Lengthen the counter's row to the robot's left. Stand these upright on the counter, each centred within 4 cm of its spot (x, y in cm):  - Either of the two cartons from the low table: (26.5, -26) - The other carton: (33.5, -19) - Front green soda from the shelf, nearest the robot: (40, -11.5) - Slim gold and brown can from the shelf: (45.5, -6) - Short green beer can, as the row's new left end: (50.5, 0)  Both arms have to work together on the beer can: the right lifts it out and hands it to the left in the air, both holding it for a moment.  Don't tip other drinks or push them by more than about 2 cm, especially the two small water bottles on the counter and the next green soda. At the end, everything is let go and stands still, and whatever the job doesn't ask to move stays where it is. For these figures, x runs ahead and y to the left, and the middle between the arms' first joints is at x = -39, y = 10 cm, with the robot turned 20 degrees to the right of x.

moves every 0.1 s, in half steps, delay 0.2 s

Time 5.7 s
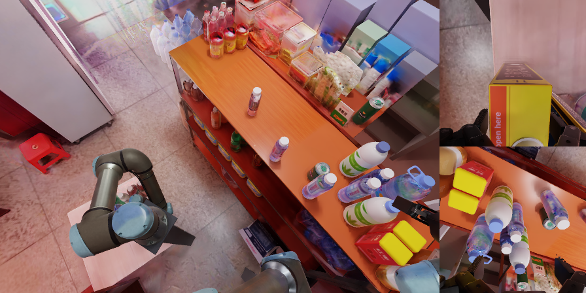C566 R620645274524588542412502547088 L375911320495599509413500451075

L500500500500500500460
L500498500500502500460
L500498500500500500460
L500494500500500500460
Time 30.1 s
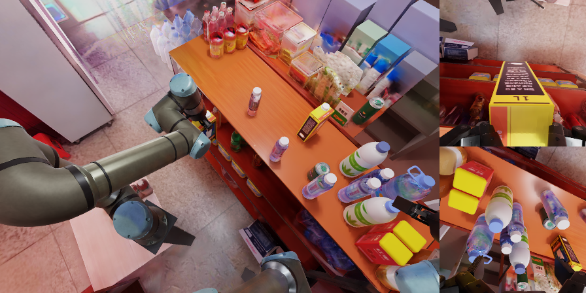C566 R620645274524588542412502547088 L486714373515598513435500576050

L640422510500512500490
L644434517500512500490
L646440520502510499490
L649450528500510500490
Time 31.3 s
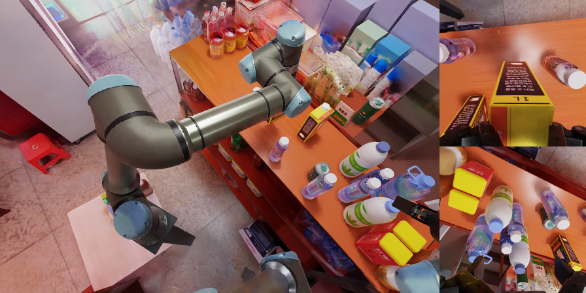C566 R620645274524588542412502547088 L565686392518598511450500587050

L614544552502506499490
L584566530
L565576518500504500490
L534580505
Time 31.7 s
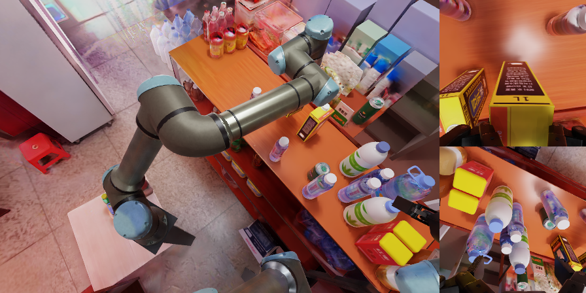C566 R620645274524588542412502547088 L587693403518598510453499588050

L522572501
L506560499
L503554498
L503538501
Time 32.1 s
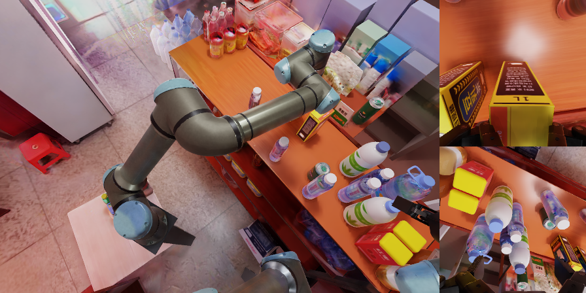C566 R620645274524588542412502547088 L593705405518598510454499589050

L502528499
L503512501
L502506499
L499506498
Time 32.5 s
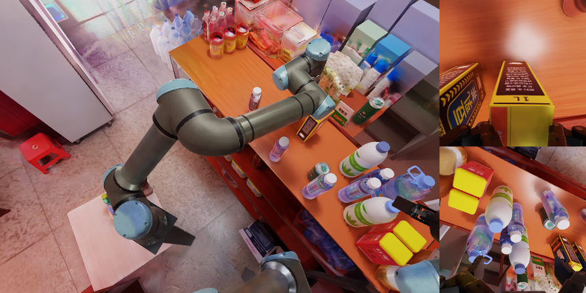C566 R620645274524588542412502547088 L594713405519598510454499589050

L499506498
L499506498
L499506498
L499506498
L499506498
L499504498498500501523
L499504498498500501523
L499504498498500501523
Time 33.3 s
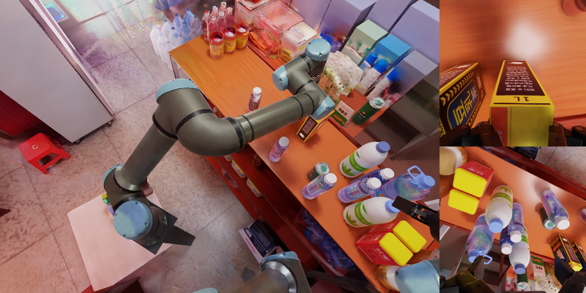C566 R620645274524588542412502547088 L594713405519598510454499589050

L502502499500500500518
L500502500500500500506
hold
hold
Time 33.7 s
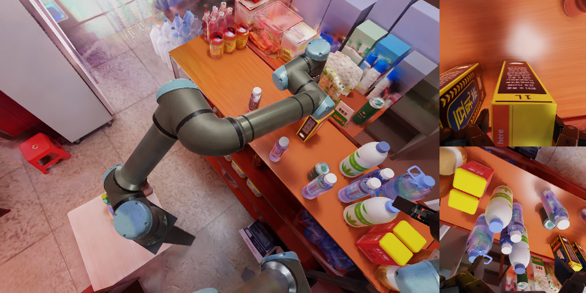C566 R620645274524588542412502547088 L594714405519598510454500589073

hold
L499482498
L500462500
L502428499
L503410501
L488392491502500496500
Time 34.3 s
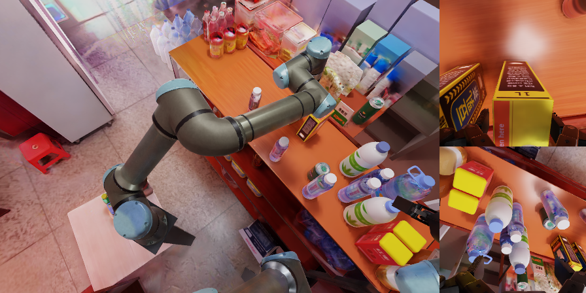C566 R620645274524588542412502547088 L594710404518598510454500589073

L473384484503500493500
L430418459506500487514
L398460441506500482514
L373512431508498479514
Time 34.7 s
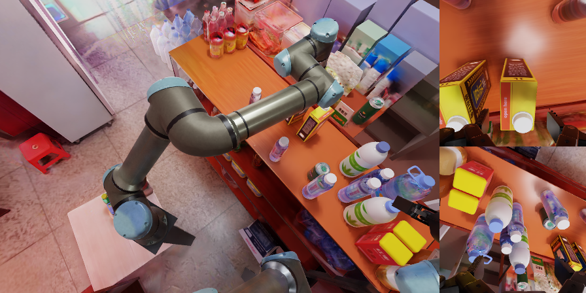C566 R620645274524588542412502547088 L592694403520597511454500589073

L376532436508498479500
L376560440508498479500
L379566445506500480500
L382576450507500481500
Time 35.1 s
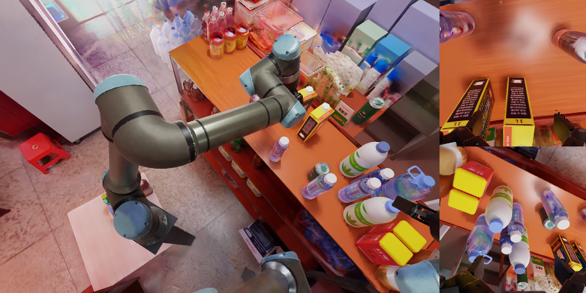C566 R620645274524588542412502547088 L569694391533593515454502589087

L386580455507498481500
L388586463507498481500
L388590471507498481500
L390596478507500481500
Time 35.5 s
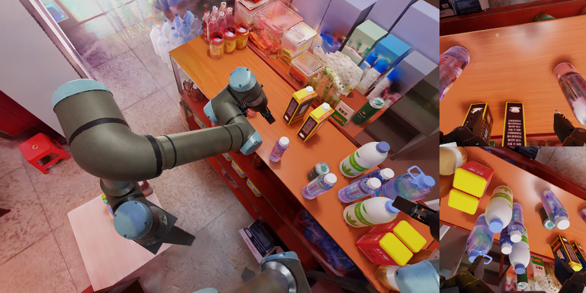C566 R620645274524588542412502547088 L547709382544588520454503588087

L391600483507498481500
L394608488507500484500
L398612490507498484500
L405618498507500484500
